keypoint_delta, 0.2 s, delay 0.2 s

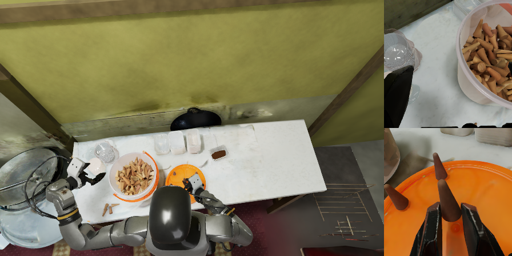R -34 1059 330, -61 46 64, 77 17 61, 17. L -396 848 313, 41 60 69, 88 -5 -48, 82. Camera 1114, 0 86 52, 100 0 0

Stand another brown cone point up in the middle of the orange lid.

R500518497505500505498497500 L500500500500500500500500500
